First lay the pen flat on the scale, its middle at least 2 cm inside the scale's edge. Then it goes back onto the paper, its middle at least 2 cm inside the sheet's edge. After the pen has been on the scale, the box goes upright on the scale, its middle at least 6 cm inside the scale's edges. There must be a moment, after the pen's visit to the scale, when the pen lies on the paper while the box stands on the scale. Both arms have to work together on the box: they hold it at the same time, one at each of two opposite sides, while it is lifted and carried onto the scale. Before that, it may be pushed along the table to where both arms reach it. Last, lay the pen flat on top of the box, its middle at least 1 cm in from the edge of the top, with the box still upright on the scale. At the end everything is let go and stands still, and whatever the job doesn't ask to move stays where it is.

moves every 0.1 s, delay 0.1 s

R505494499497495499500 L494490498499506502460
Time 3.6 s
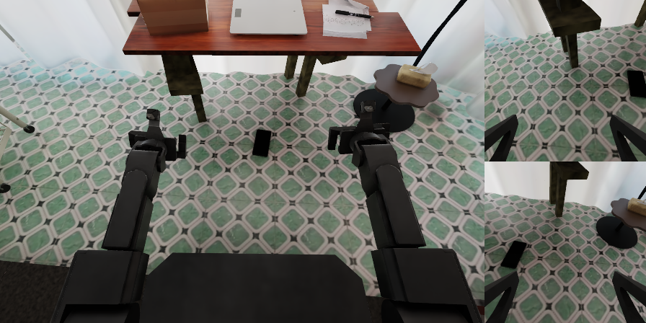C559 R575623349511549586599486496099e580602230 L438628348492554584599515500099e427603230

R510485501495489497500 L490480496498512503460
R521473502495486494500 L477466496499515506460
R524468502495485494500 L472462496500517508460
R521464506496485495500 L473461496500517508460
R521465506495485495500 L473463495499517507465
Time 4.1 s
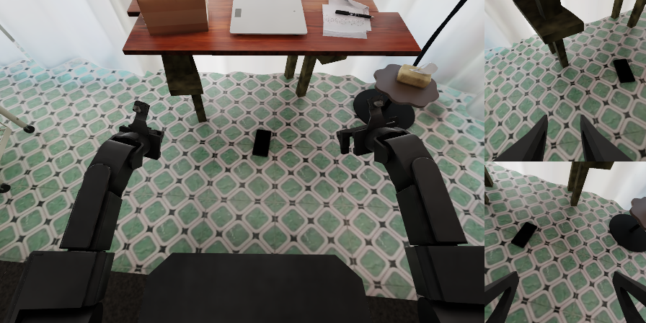C559 R578619346491563577596484524099e594596232 L433618345512559580594519472015e411596231

R523467505495486494500 L474460497500517507485
R524468505495486494500 L473459500500516508500
R521472504494485495500 L475459499500516507500
R524475504493486494500 L475461498499517507500
R524479502491486494500 L474464498499517507500
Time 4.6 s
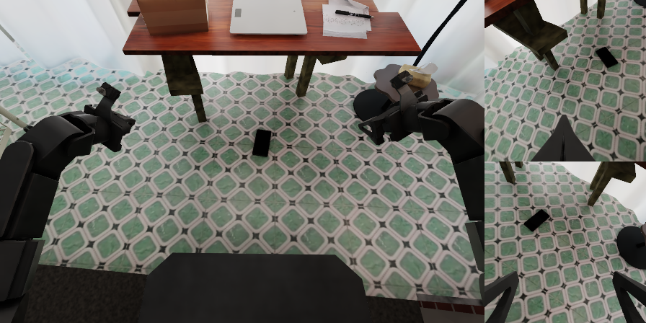C559 R586606345475573564583482553099e611583239 L425602341532563570578524443000e391581234

R523479502491486495500 L472465499498516508500
R524479503492486495500 L474468497497515507500
R524479504492487495500 L475470497497516507500
R524480503491487495500 L475472496497516507500
R524479503492487495500 L473471497497515507500
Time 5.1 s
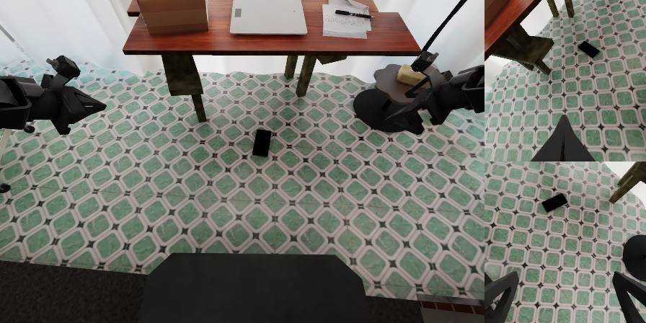C559 R593596343465583542562487578099e622566250 L415586339546569556554528421000e377562240

R526479503492487495500 L474470496497515507500
R525480501491487495500 L474469496497515506500
R526480502491488494500 L474469497497515506500
R525480501491488495500e509444527 L473470497497515506500
R524482502491490495500e506443526 L475473498497512505500
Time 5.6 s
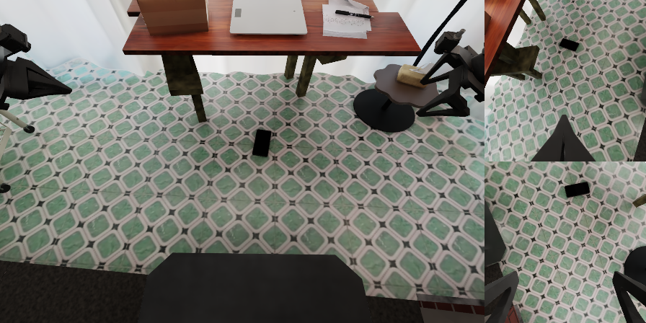C559 R600587342461590519536496593099e627548262 L407572336555576536523528407000e370544249

R528484499492491493500 L476476498497510505500e489442510
R518492501495497497500 L483487497498505503500e490454502
R511499502498502498500 L486490494499500504500
R505499501 L494502496
R502498501 L500504497
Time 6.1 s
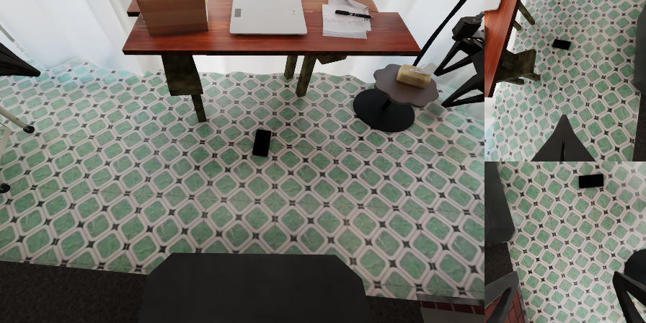C559 R606583342465593510527500596099e628535269 L401564336555577531515527405000e368530253

L500502497
R501498500 L500502497
R502498501 L499501498
R502499500
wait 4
B505500500
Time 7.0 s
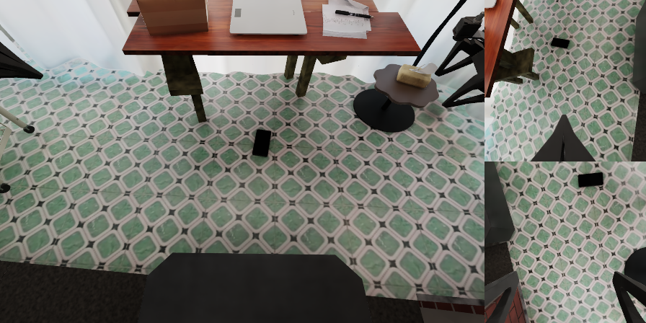C559 R606583342465593510528500596099e628534269 L401565336555578530514527405000e368530253

B510500500
B515500500
B519500500
B520500500
B520500500
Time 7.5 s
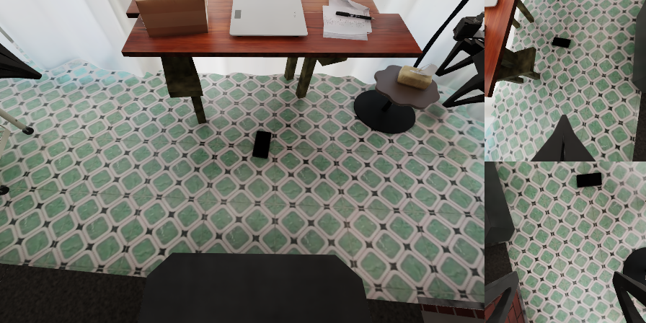C560 R607585346465593510527500596099e629537273 L401567337554578531515527405000e369532254

B520500500
B520500500
B520500500
B520500500
B521500500
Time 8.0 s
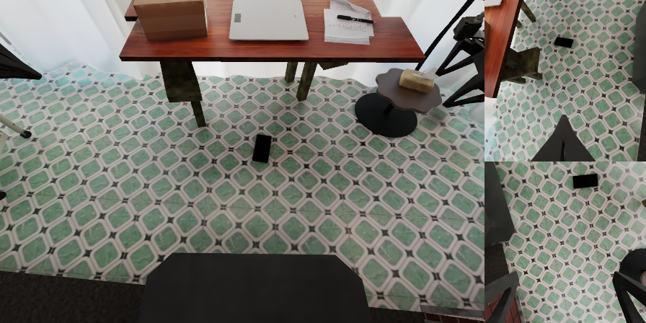C560 R610580344465593510528500596099e631532270 L404562336554578530514527405000e371527253

B521500500
B521500500
B520500500
B520500500
B520500500
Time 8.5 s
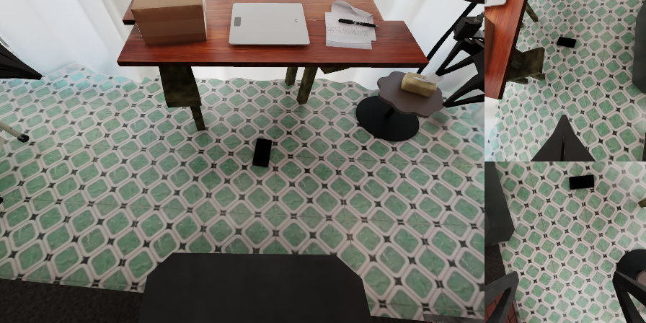C560 R612589345465593510527500596099e634541272 L406572336554578531515527405000e374536253

B520500500
B520500500
B521500500
B521500500
B521500500
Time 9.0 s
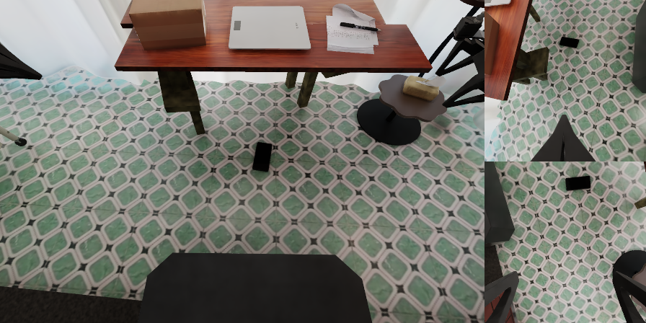C560 R610585345465593510528500596099e631537271 L404568337554578530515527405000e371532254

B520500500
B520500500
B520500500
B520500500
B520500500
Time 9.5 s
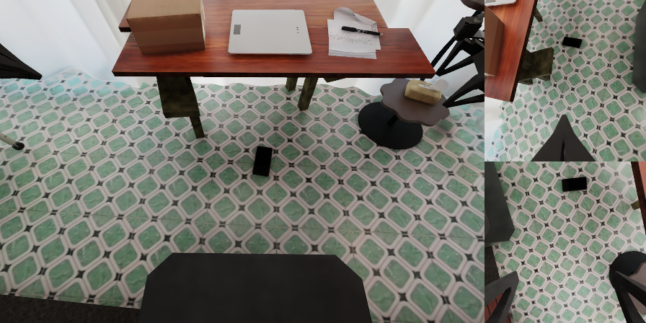C560 R609585344465593510528500596099e631537270 L403568336554578530514527405000e370532254

B520500500
B520500500
B521500500
B521500500
B521500500
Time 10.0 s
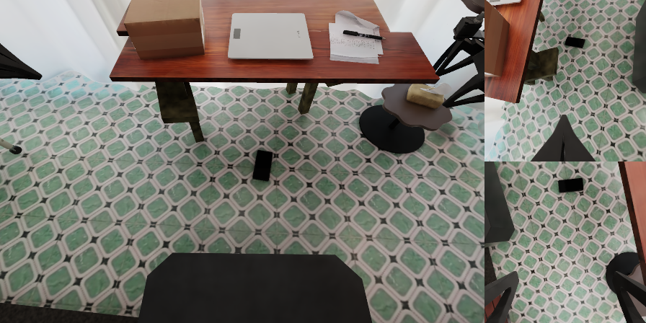C559 R609586346465593510528500596099e631538273 L403568339554578530514527405000e370533256

B521500500
B520500500
B520500500
B520500500
B520500500
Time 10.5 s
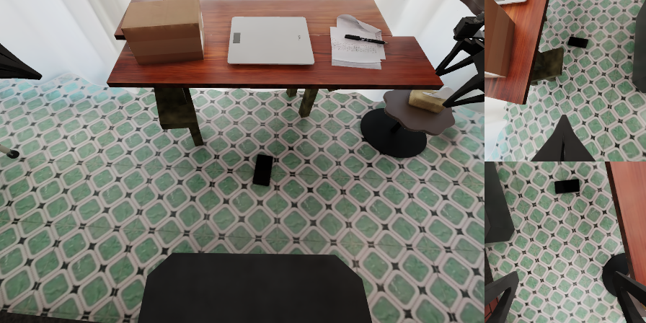C560 R610581345465593510527500596099e632533272 L404563337554578530515527405000e372528254

B520500500
B520500500
B520500500
B520500500
B521500500
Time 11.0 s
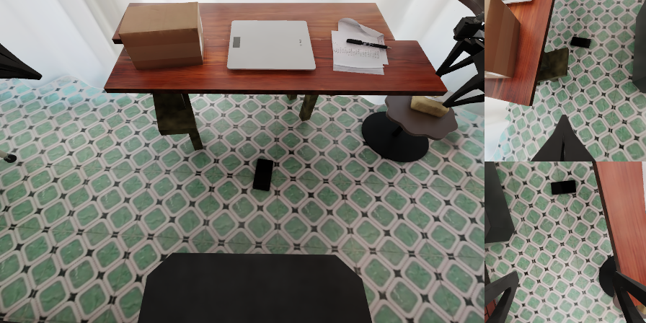C561 R610581340465593511530500596099e630533266 L404564336555578529513527404000e370528254

B521500500
B521500500
B521500500
B520500500
B520500500
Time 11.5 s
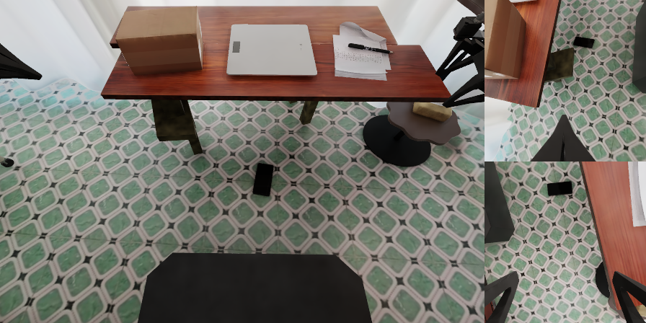C560 R608585348465593509526500596099e631537275 L403567337554578531516527405000e371532253

B520500500
B520500500
B520500500
B520500500
B520500500
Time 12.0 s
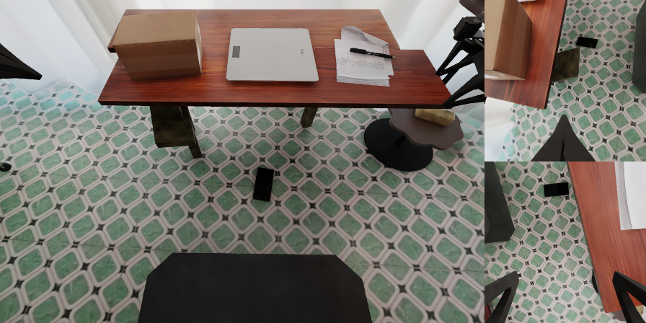C560 R608583345465593510528500596099e630535271 L402566338554578530514527405000e369530255

B520500500
B521500500
B521500500
B521500500
B521500500
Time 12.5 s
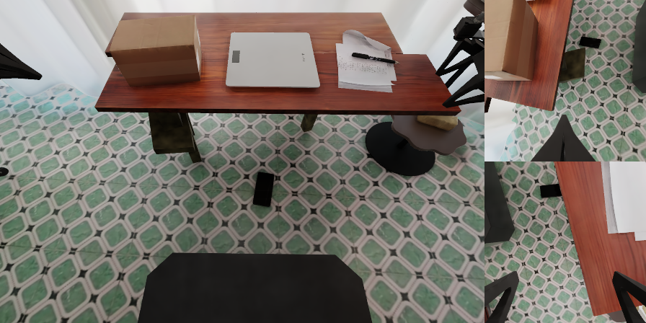C560 R610586344465593510528500596099e631538271 L404569337554578530514527405000e371533254

B520500500
B520500500
B520500500
B520500500
B520500500
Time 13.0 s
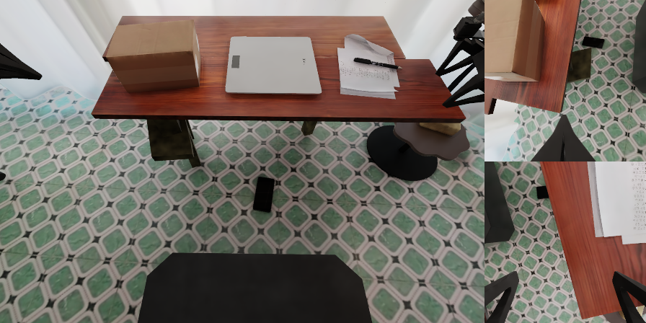C559 R605585346465593510528500596099e627537273 L399568339554578530514527405000e366533257

B520500500
B521500500
B521500500
B521500500
B520500500
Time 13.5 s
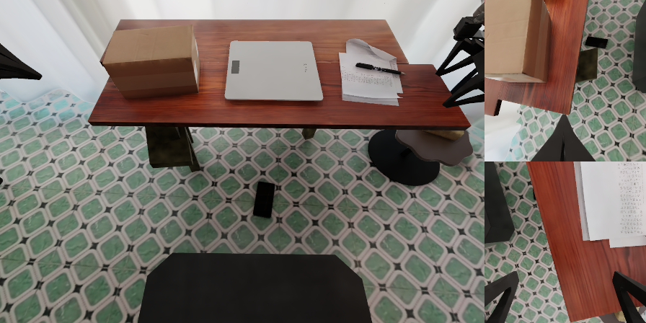C560 R610588345465593510528500596099e631540272 L404571339554578530514527405000e370536256

B520500500
B520500500
B520500500
B520500500
B521500500
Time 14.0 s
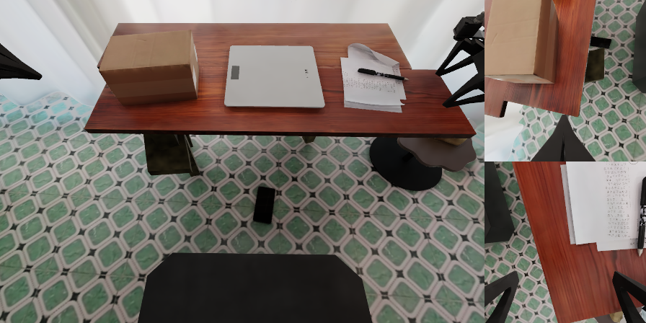C560 R611583349465593510527500596099e633535276 L405566340554578531515527405000e372530257

B521500500
B521500500
B520500500
B520500500
B520500500
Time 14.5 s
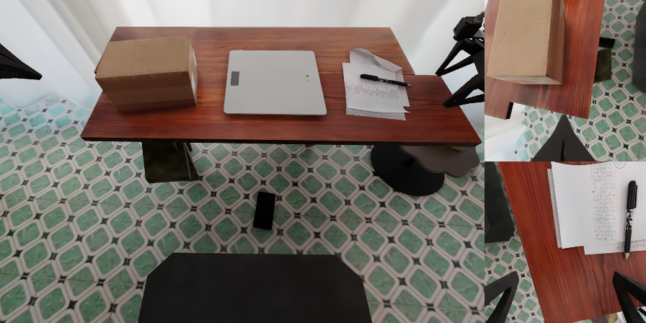C560 R613584345465593510528500596099e634536271 L407567337554578530514527405000e374532255

B520500500
B520500500
B521500500
B520500500
B521500500
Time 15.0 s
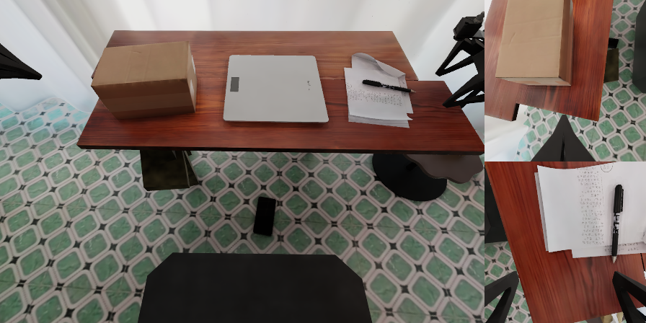C560 R609586345465593510528500596099e631538271 L403568337554578530515527405000e370533254

B520500500
B520500500
B520500500
B520500500
B521500500
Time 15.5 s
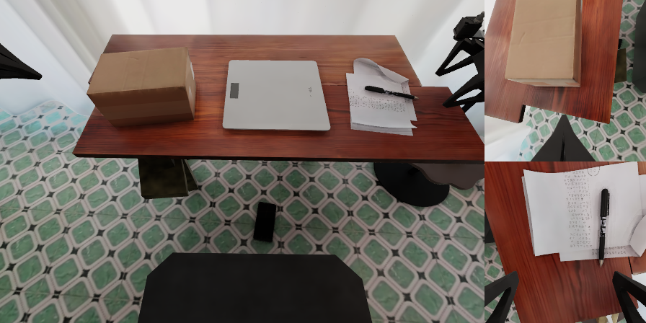C560 R612585347465593510529500596099e633537273 L406568341554578530514527405000e372532258

B521500500
B521500500
B521500500
B520500500
B520500500
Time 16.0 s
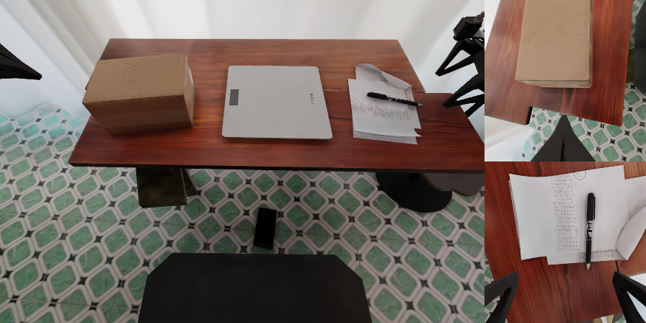C560 R605584348465593510528500596099e627536275 L399567340554578530515527405000e367531257

B520500500
B520500500
B520500500
B520500500
B520500500
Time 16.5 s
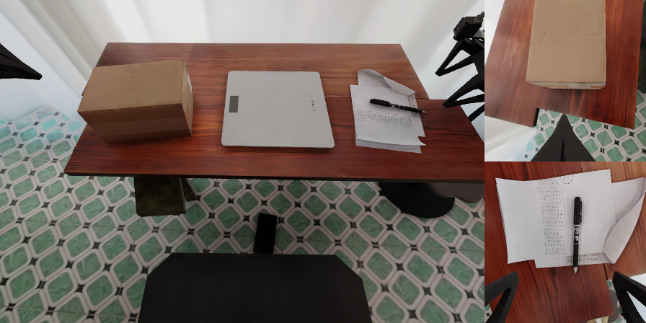C560 R604584347465593510527500596099e626536273 L398567338554578531515527405000e366531254

B515500500
B511500500
B506500500
hold
hold
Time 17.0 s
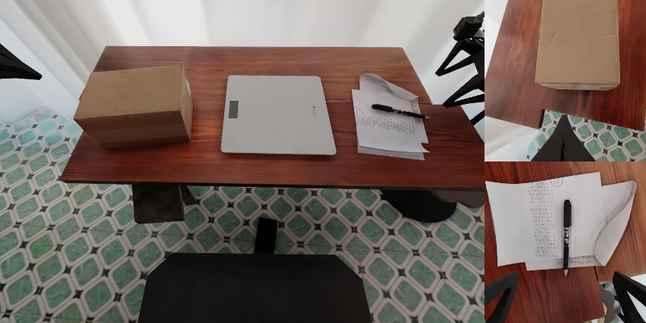C560 R611586344465593510528500596099e632538271 L405569336554578530515527405000e372533253

hold
hold
R492512503498501496460
R484524505497502492460
R476527504497499494460
R472527503498497496470e492507509
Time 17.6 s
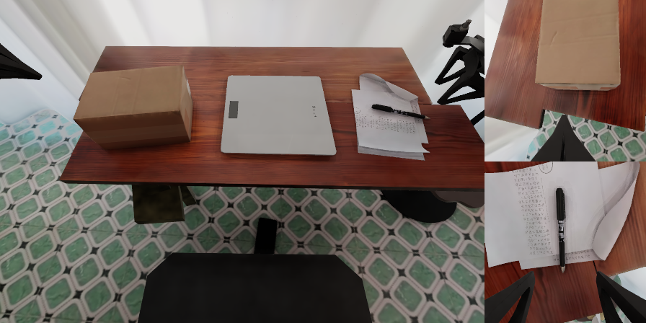C560 R609592345474596508532501595049e631540271 L405569336554578530515527405000e372533253

R482523503499499496486e495499507
R490521499498498494500
R492513502499499496500
R491509502
R490509502
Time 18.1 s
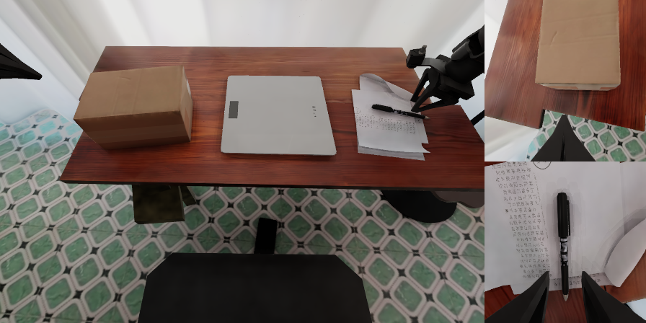C560 R605601346481598506532501595034e629543274 L405569336554578530515527405000e372533253

R493510501e498498503
R495511499e499498502
R500511497
R499507501
R499508501
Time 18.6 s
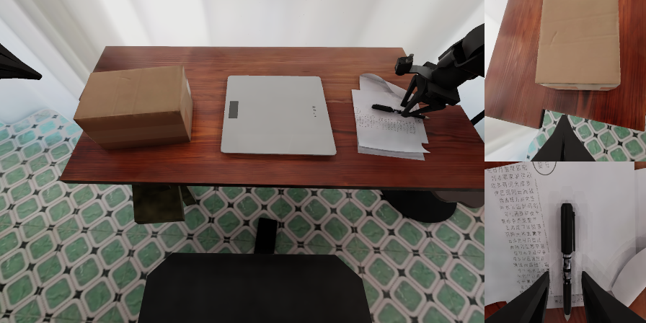C560 R603605346480598506530501595034e628543275 L405569336554578530515527405000e372533253

R498507501
R497506500
R498506499
R498505498
R498505499
R498505499
R498505499
R499504499
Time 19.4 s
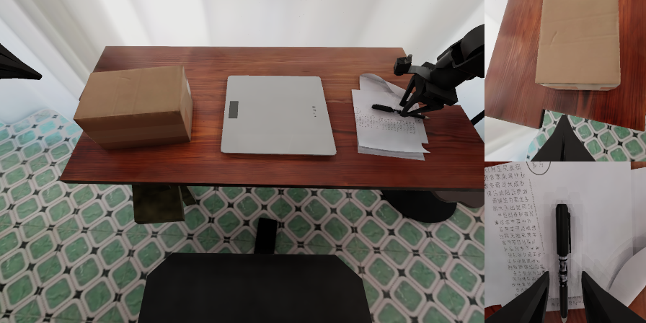C560 R603606347480598506531500595034e627544276 L405569336554578530515527405000e372533253

R500502499
hold
hold
R500500500500500500467
R500500500500500500467
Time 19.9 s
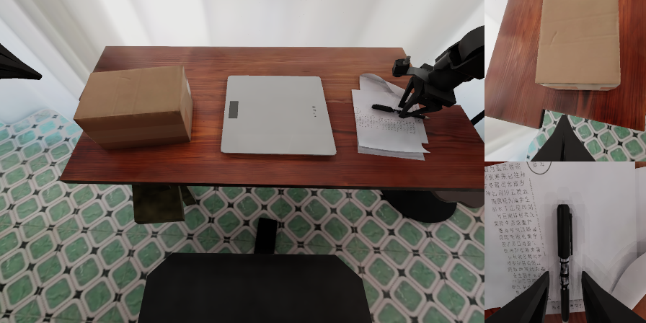C560 R603607347480598506531501595020e627544276 L405569336554578530515527405000e372533253

R500500500500500500481
R500500500500500500491
R500500500500500500491
R500500500500500500491
R498485500
R497470500
R481465500
